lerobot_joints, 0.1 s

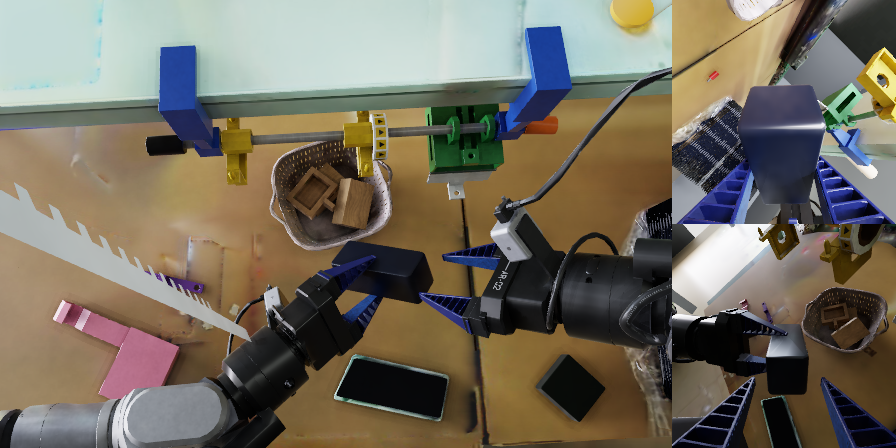R joints -24 -81 11 -124 -115 53 -101, 340 -126 298, 24 78 -58, 75 -53 -40, 68. L joints -35 53 -68 -133 -33 37 -121, 350 -51 239, 67 -70 -23, 61 35 71, 53. Camera 253 2 924, 24 0 -97, 0 -100 0
{"right_j1.pos": -23.9, "right_j2.pos": -81.3, "right_j3.pos": 11.0, "right_j4.pos": -123.8, "right_j5.pos": -115.3, "right_j6.pos": 53.3, "right_j7.pos": -101.4, "right_grip.pos": 66, "left_j1.pos": -34.9, "left_j2.pos": 53.1, "left_j3.pos": -68.4, "left_j4.pos": -133.4, "left_j5.pos": -32.9, "left_j6.pos": 37.3, "left_j7.pos": -120.9, "left_grip.pos": 51}

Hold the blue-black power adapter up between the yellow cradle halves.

{"right_j1.pos": -23.9, "right_j2.pos": -81.3, "right_j3.pos": 11.0, "right_j4.pos": -123.8, "right_j5.pos": -115.3, "right_j6.pos": 53.3, "right_j7.pos": -101.4, "right_grip.pos": 64, "left_j1.pos": -34.8, "left_j2.pos": 53.1, "left_j3.pos": -68.4, "left_j4.pos": -133.4, "left_j5.pos": -33.3, "left_j6.pos": 37.6, "left_j7.pos": -120.8, "left_grip.pos": 11}
